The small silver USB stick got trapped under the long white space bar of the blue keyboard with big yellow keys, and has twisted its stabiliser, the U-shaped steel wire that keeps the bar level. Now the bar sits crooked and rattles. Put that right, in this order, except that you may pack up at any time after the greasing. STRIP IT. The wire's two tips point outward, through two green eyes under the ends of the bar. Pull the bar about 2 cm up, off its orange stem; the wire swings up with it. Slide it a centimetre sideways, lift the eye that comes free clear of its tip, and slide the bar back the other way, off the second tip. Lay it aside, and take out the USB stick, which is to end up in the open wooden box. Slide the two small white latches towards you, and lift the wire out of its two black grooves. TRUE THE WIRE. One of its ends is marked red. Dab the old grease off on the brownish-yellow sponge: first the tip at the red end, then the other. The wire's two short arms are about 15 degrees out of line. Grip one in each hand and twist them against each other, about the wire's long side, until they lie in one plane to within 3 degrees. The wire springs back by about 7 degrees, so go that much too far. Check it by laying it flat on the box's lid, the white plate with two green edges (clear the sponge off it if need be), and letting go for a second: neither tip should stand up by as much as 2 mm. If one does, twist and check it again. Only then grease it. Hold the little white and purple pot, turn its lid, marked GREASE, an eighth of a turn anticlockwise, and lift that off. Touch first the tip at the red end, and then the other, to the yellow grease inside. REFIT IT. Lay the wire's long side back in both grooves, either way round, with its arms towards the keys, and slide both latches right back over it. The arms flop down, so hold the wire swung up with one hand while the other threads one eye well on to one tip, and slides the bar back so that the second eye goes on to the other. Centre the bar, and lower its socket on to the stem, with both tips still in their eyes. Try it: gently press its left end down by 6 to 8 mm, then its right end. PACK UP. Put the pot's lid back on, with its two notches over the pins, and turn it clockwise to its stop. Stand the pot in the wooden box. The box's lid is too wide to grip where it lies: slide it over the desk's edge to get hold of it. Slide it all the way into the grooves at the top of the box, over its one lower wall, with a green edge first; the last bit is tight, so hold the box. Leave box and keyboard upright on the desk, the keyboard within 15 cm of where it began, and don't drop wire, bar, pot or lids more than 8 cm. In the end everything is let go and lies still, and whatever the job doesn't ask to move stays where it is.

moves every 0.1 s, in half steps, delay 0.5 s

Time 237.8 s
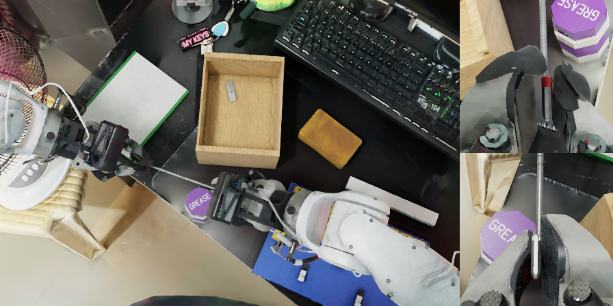C574 R495729301421550535533485593004e602683226 L469730310585549481467522408003e384648268

hold
L500500500498500501520
L499500498498500501519
L502500499500500500515
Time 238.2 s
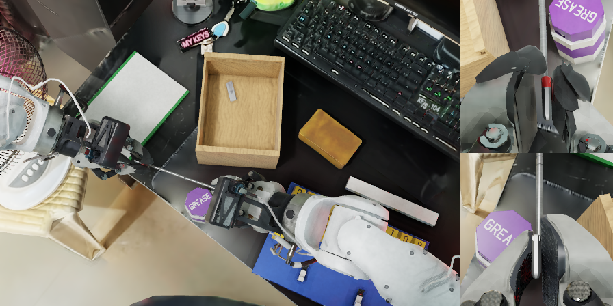C574 R495729301421550537533482593003e602683225 L469730310585549480467519407003e385648269

R495498497
R497498497
R498496499
R498496499
L482490503
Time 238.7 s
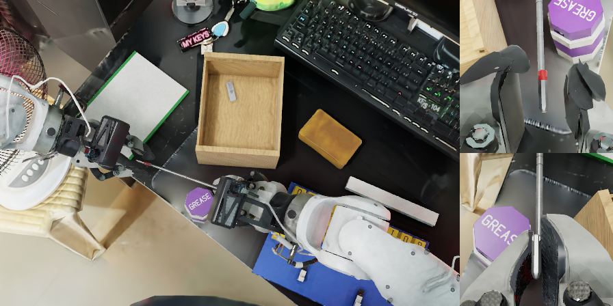C574 R495730301422550537533482593003e602683225 L468730310584550480467518407019e385648269

L464482507
R501500502489500503498 L457484503510488505500
R501500504479500506498 L458492494519478509500
R503498511477502507498 L481494479522478510500
R503496510478502509498 L500500473522480510500
R503498510476500509498 L516500470524484510500
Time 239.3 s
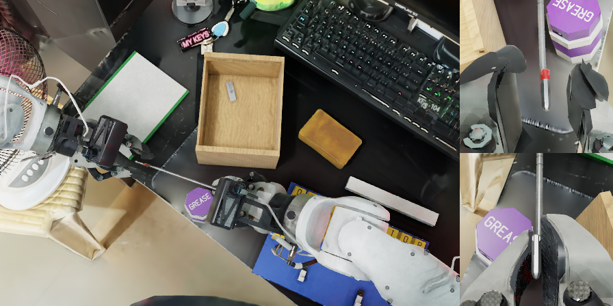C574 R495730301422550537533482593003e602683225 L467728310584549479467518407021e384647267

R505500509475500507498 L517502472524484511500
R505500511477500507498 L524498474522484512500
R503498510478500509498 L525500474522484512500
R503500511475502507498 L528500475523486514500
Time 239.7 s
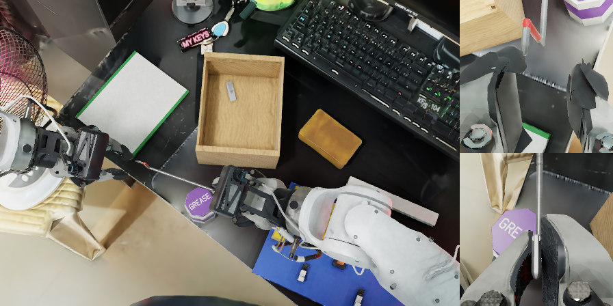C574 R495730301419551530533498594003e601683227 L460728310582557499478529407021e375642258

R503500510475502507498 L530502476524488516500
R503500510478500509498 L534502481524488516500
R505500509478500509498 L536504481524490516500
R505500509487500504498 L525502484513496509500
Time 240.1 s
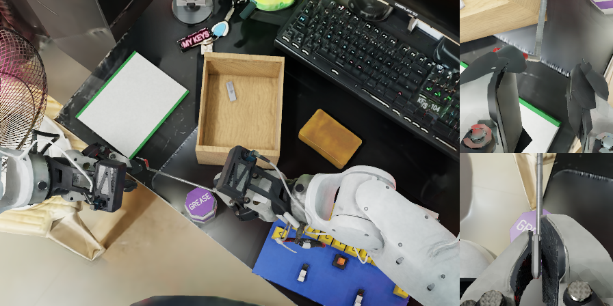C574 R495730301416550520532517593003e599683230 L464728306575563520487545412021e370640250

R502500508489500503498 L521502487511498507500
R501500504485500505498 L516504499516494512500
R504502505485500505498 L525504493513496509500
R501500504492500502498e490506503 L517504493506498505500
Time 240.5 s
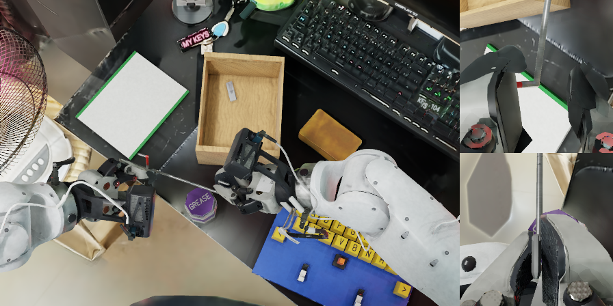C574 R495730302412547511531536588003e597683233 L469728304564566540489559420021e370641250

R501500504492500502498e490508501 L511506497506500507500
R501500502489500503498 L513506500511498509500
R501504504489502503498 L516506499511498509500
R501502504489500503498 L516506497511498507500
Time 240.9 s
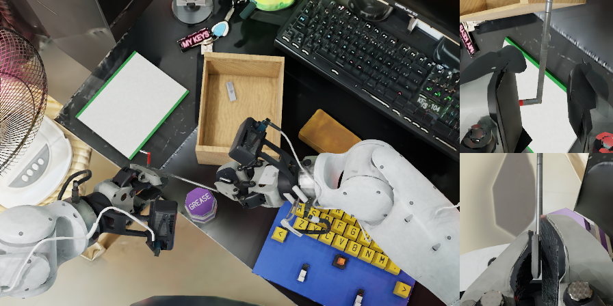C574 R496730303411544506529548583003e595683235 L473728303557565551487568427021e373644254

R501500504492500502498 L512506498507498504500
R502500506 L507506494
L501502498
hold
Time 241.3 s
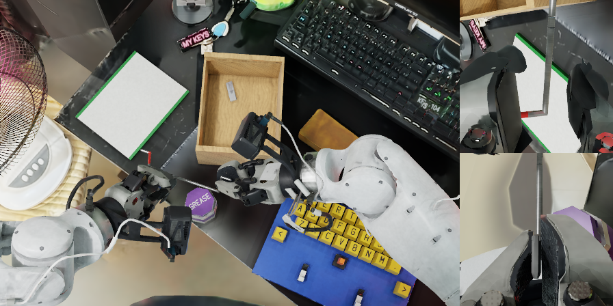C574 R496730303410543503528554579003e593684236 L476729304552564556485572432021e375647257

hold
L502508501509500503500
L507512504518498505500
L510520499518498505500
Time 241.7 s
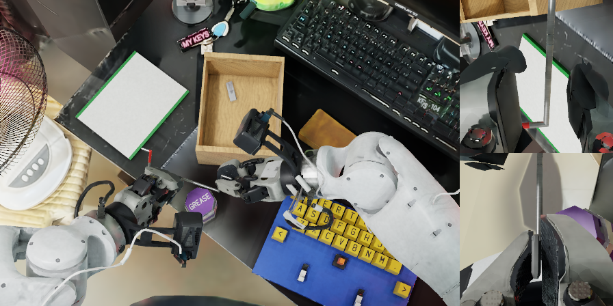C574 R496730303409542501528557578003e592684237 L477730304550563559484574434021e378650260

L510520499518498505500
L505516496509500503500
L506512498
L505508509
L508508512
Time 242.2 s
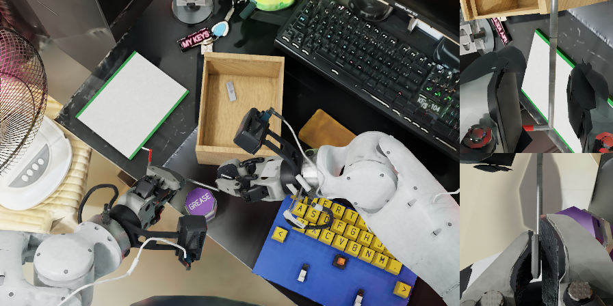C574 R496730304409542502528557578003e592684237 L478730305548559565483579441021e380652261

L507506510
L507506508
L505506509
L504504505500500500479
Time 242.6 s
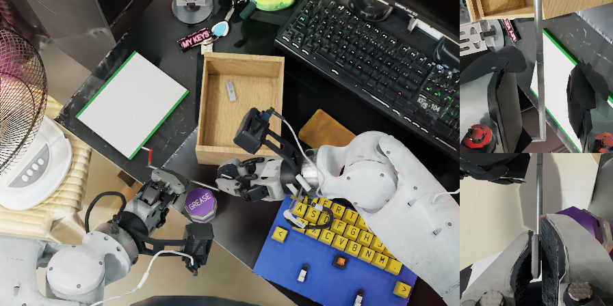C574 R496730304409542502528557578003e592684237 L479733305547556568482582446021e383656263

L502500501500500500479
L501500502500500500489
hold
hold
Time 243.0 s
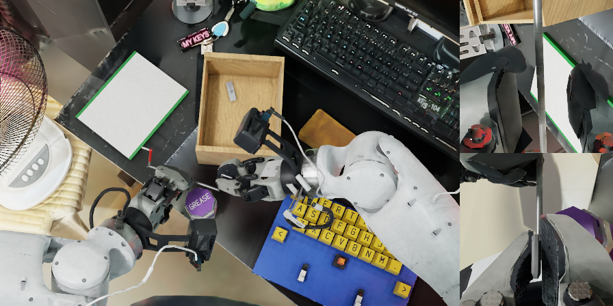C574 R496730304409542502528557578003e592684237 L481735307547556568481582446021e384657264

hold
hold
hold
hold
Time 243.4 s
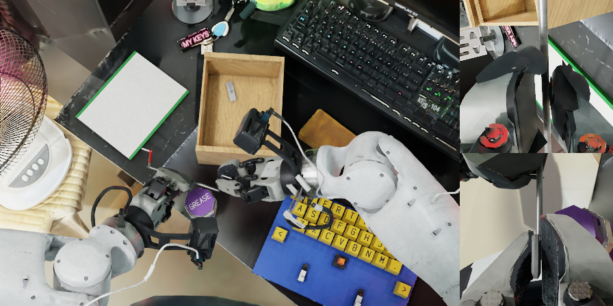C574 R496730303409542501528557577003e592684237 L481735307547556568482582446003e384657264

hold
R500498500500500500520
R500498500500500500520
R499500498500500500515
hold
R501504498
R501504498
R501504498
R527490498502500499500
R554476500
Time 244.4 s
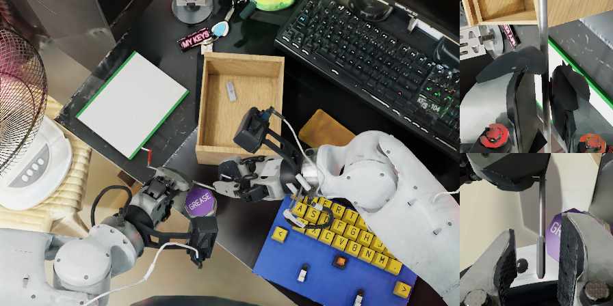C574 R496730304409542502528557578022e593683237 L481735307547556568481582446003e384657264

R543480504
R507492508513512502506 L471500509496498501498
R483500507524518503506 L443502519494496500498
R487504498518514503505 L448500522496494501498
R482504501518516503507 L465512529484490503498
R476508509526522503506 L473524535471486502498
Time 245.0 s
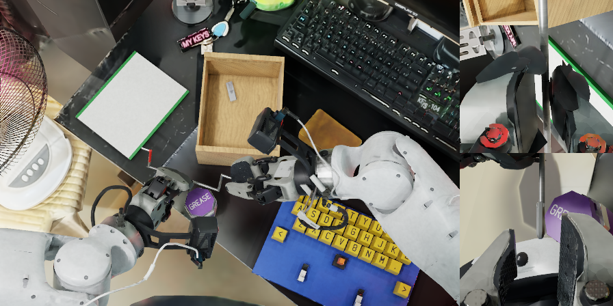C574 R502728303409542502528556578022e596682235 L481735307547556568481582446003e384656264

R468510503528522504509 L472522554473484502498
R467510502526524505506 L473526556473484502498
R468508503526524505509 L474528554471484500498
R465508502528522504507 L476526551471484500498
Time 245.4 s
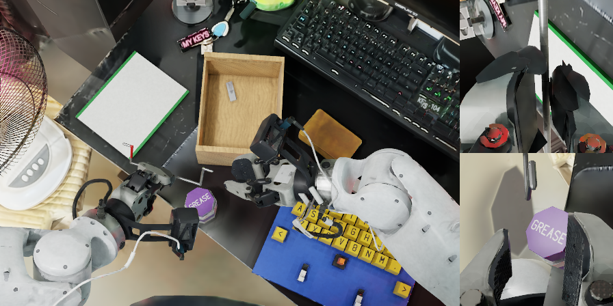C574 R501728306410540518537546581029e598684229 L473736310545560566483578440003e380653261

R465510502528522504510e464538465 L476524553471482502498
R465510500526522505506e459540467 L476524553471482502498
R466510504526524505509 L478524553471484502498
R469514507526524505506 L476526551471484502498
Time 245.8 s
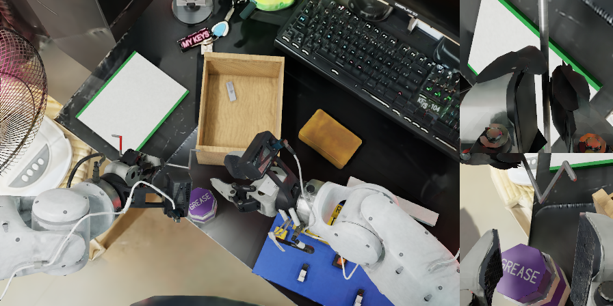C574 R496730309415533542551529581039e597689222 L467743317537575555489562422003e381651263

R468516503526524505509 L476526553471482500498e534518523
R468516503526524503506 L474528554471482500498e541522525
R477512499513512502500 L472532552471482502498
R489508497 L471532550471484502498
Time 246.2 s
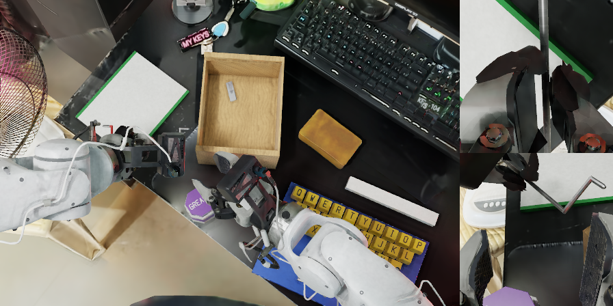C574 R489731311425518564566510574051e589697216 L461751326529588537500539408003e386652268

L482516537484488501498
L487514533486488502498
L489520524480490502498
L488516529484490501498
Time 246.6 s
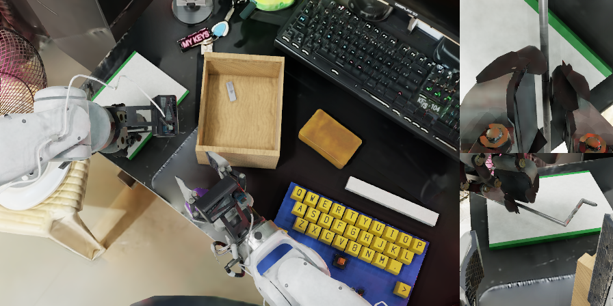C574 R484733312435505576576500565059e581702213 L457757333525594522509520402003e392654273

L492516521494494500498
L497518511
L501518502
L498516501
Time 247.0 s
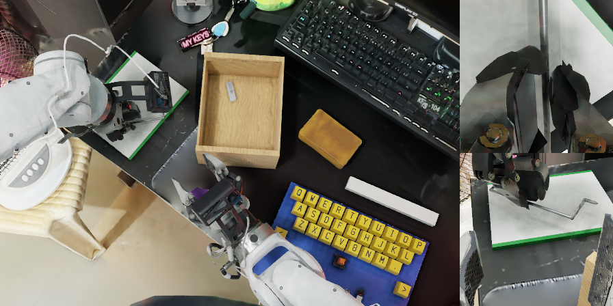C574 R484733312435504576576500565059e579703213 L453762339522597506518502402003e402658278

L499514502
L499512502
L500512500
L502512499
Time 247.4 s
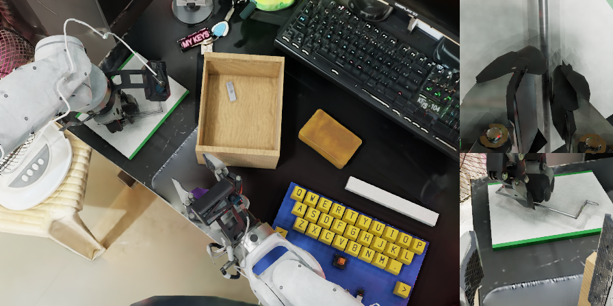C574 R484733312435504576576500565059e579703213 L451766342522597504520500402003e409661280

L502508499
hold
hold
hold
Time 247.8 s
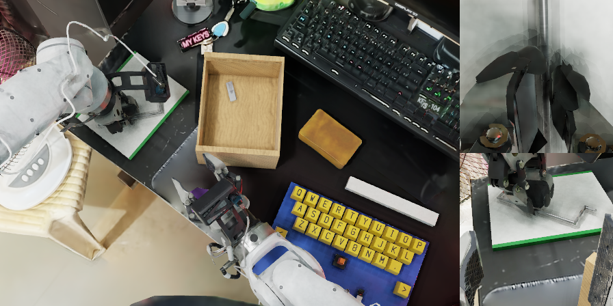C574 R484733312435504576576500565059e579703213 L451768343522597504521500402003e410662280

L499502498500500500514
L499502498500500500512
L501502498498500501509
L501502496
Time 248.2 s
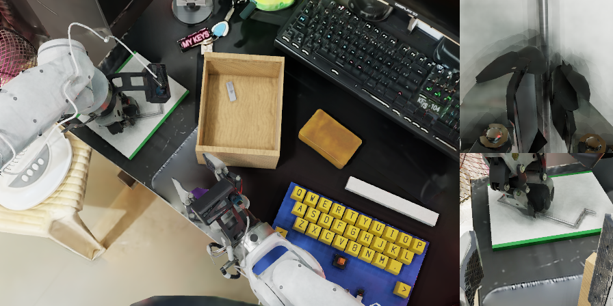C574 R484733312435504576576500565059e579703213 L451769343522597504521500402003e411663280

L501502496
L501502496
L503482495
L503460495
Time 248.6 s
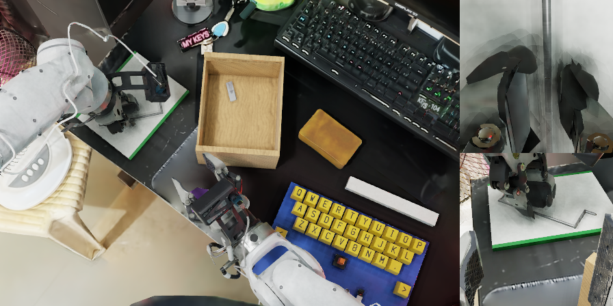C574 R484733312435504576576500565059e579703213 L451769343522597505521500402012e411662280

L524434510502500499507
L548420519504500499507
L541444517503500497505
L514476512
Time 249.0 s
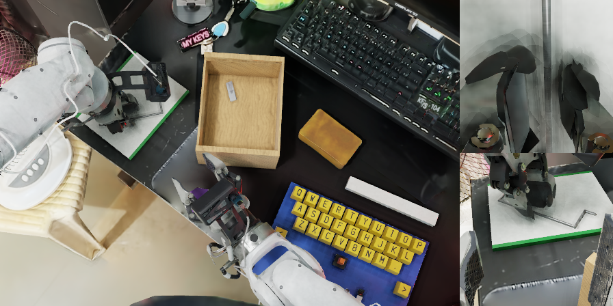C574 R484733312435504576576500565059e579703213 L451769343522598504521499402013e411662280

L497496505
L499496504
L499496504
L499496504
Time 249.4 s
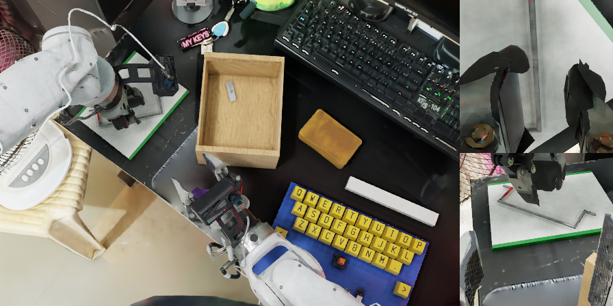C574 R484733312435504576576500565059e579703213 L456758343521598503520499402019e408658281

L499496504
L501496504
L501498504
hold
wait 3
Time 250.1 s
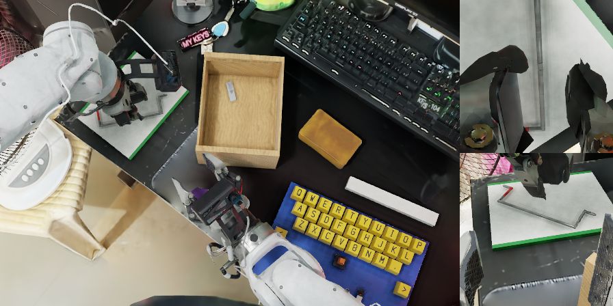C574 R484733312435504576576500565059e579703213 L457756343522597504521499402019e408657281

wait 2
R502506493489504491500 L510502478500506487508
R504512486476506484500 L523504458500512473508
R502510480473504481500 L520508442497514468513
R504510478473504481500 L522510441496514466510
R504508480473504481500 L521508444498514465514
R503506482473504481500 L520510442498514467510
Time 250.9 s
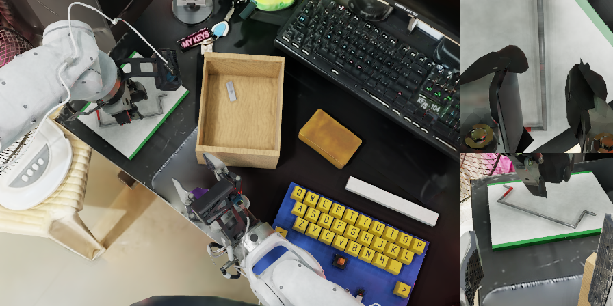C574 R484734312436507577577500564059e579702213 L458756343524597504520499402021e407657280

R504506484473504481500 L520510442498514467514
R501506483473506481500 L522510441497514468509
R499506484473506481505 L521510444497514468513
R499504484473504481505 L519510446497514468509
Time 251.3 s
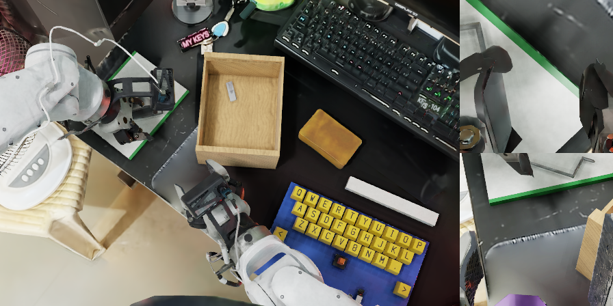C574 R485738308443533575580502560060e582701213 L464757332550587500508495400037e399659275

R502504485473504481500 L519512444497514468514e510518497
R502504485473504481500 L520512442497514468510e516520499
R500504487476504482500 L515514445498512473514
R502504491481504485500e475498526 L514512456499510477510
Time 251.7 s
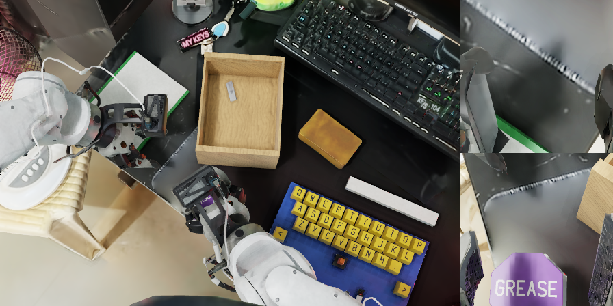C574 R487741306451554569582502557060e582700217 L469757323567574494497495400051e396662272

R502506491484502488500e477500520 L510512464499508482506
R501504496492502494500 L504510480497504490500
L503508482498504492508
L507504481499506490508
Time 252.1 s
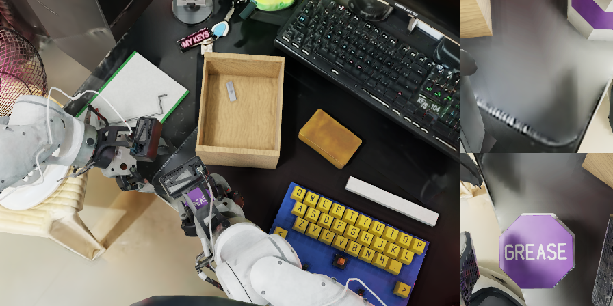C574 R488743302463573557584501554064e578700224 L474757312582555485485496401066e398666271

L506508477499504490506
L503508482500504492500
L503508482500504494500e516508504
L504506484500504492500
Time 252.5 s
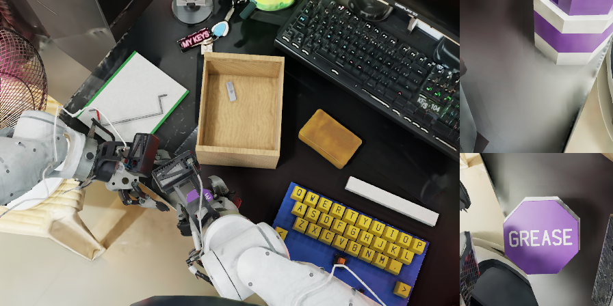C574 R488744301468580551585500552064e574699227 L476758307587545481480498402075e401670270

L503506482498504492500
L501506489
L498506492
L497504497
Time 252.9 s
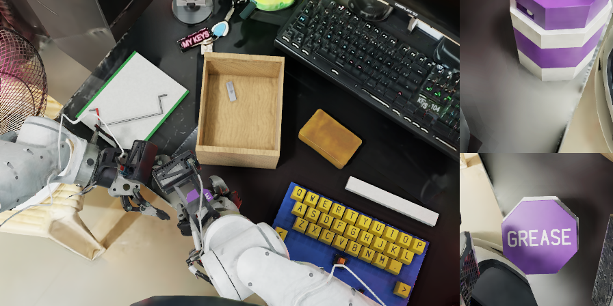C574 R488744301469580551585500552064e574699227 L478758303590538478476500403081e405673270

L497504497
L499504496
L499504496
hold
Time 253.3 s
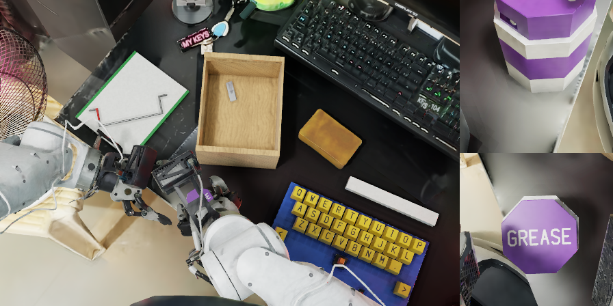C574 R488744301469580551585500552064e574699227 L479759302591534476475500403081e407674270

hold
hold
hold
L519506494502498501500
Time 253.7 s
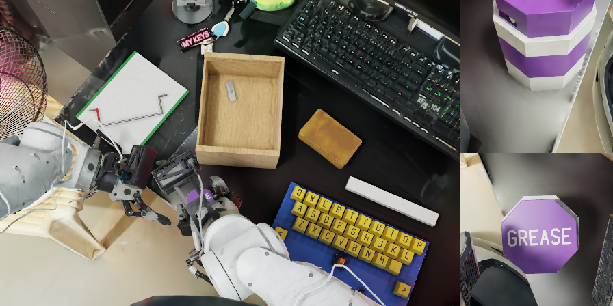C574 R488744301469580551585500552064e574699227 L479759301591534476475500403081e407674270

L534510490502496501500
L538506488
L521504494499498498500
L518504497
L518506497
L515502500
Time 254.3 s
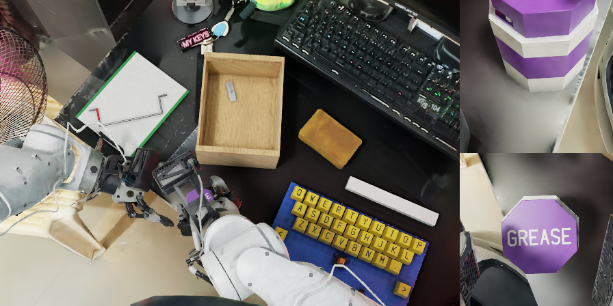C574 R488744301469580551585500552064e574699227 L482761300591536478476500403081e407675270

L511502501
L513504500
L515504500
L515504500
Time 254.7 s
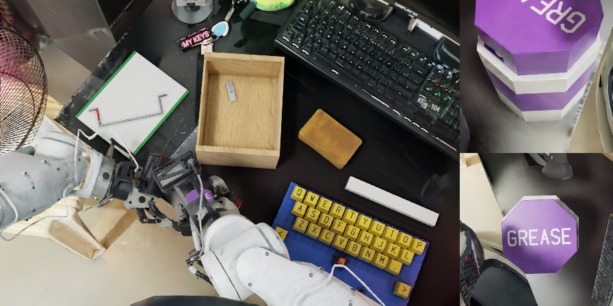C574 R488744301469580551585500552064e574699227 L485762299591535478477500403081e408676269

L513504500
L512504498
L507502502500498500465
L503500503500498500465
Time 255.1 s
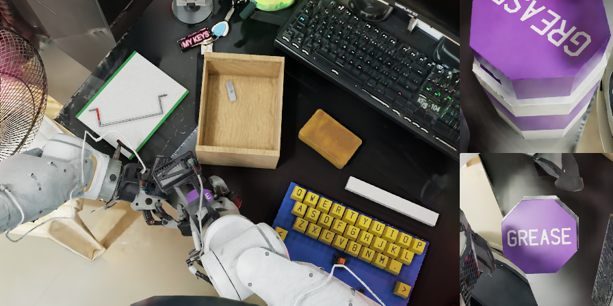C574 R488744301469580551585500552064e574699227 L488762298591535478477500403081e409677269

L501498502500498500475
L500498500500500500488
L501498502500500500488
L501498502500500500488
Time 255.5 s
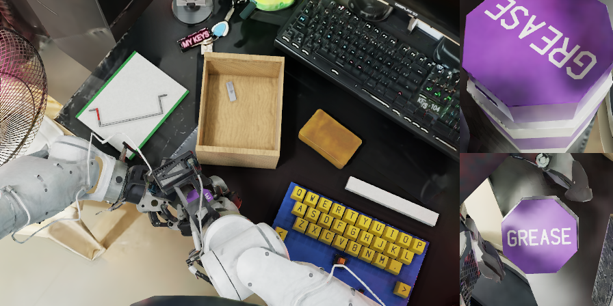C574 R488744301469580551585500552064e574699227 L490764298591535478477500403071e411678269

hold
hold
hold
hold
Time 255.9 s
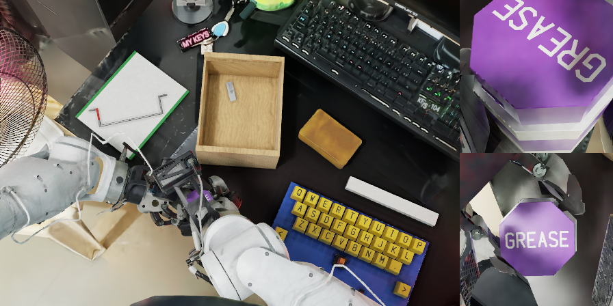C574 R488744301469580551585500552064e574699227 L490763298591535479477500403059e410678269

R499512498
R499524496500496500500
R498528494
R502522493
R501518496
R499518498
R499518498
R497514497
R496512495
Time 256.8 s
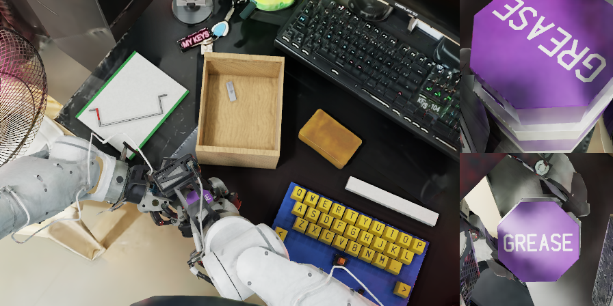C574 R488747300468580551585500553064e574700227 L490763298591535479477500403059e410678269

R497512497
R497508497498498501473
R497504497498498501473
R498500499500500500483
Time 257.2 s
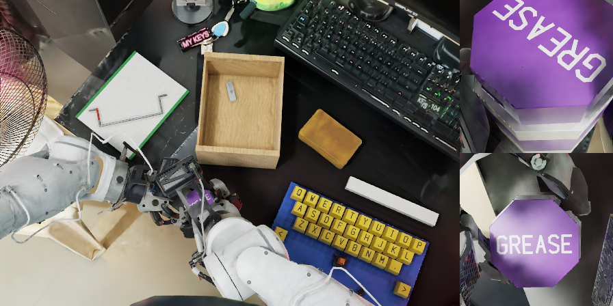C574 R488751300468580551585500553064e574700226 L490763298591535479477500403059e410678269

R499500498500500500489
R499500498500500500489
R499500498500500500489
hold
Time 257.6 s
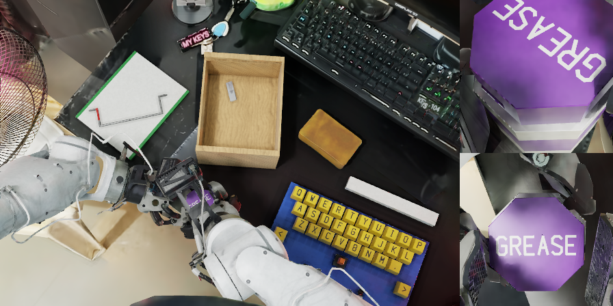C574 R488752300468580550584500554050e574700225 L490763298591535479477500403059e410678269

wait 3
R499500498500490500490
R499500498500482500490
R500500500500472500490
R498500501500466500490
R498500501498464501490
R500500500500464500490
